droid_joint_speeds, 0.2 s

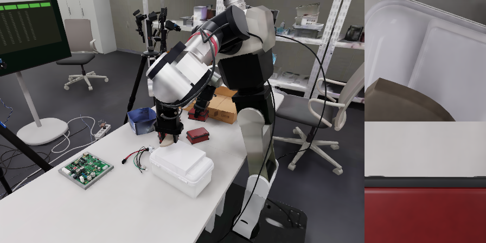R joints -28 -34 61 -115 -7 83 -25, 206 -92 87, 25 3 -97, 13 -99 0, 73. L joints 11 77 -17 -138 -132 -68 -65, 131 311 180, -1 -4 -100, -97 -25 2, 45. Camera -332 924 745, 46 -71 -53, -84 -54 0

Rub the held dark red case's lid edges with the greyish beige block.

[-0.51, 0.04, -0.40, -0.11, -1.30, 0.56, -0.63, 0.64, -0.61, 0.27, 0.14, 0.33, 1.16, 0.24, 1.08, 1.00]
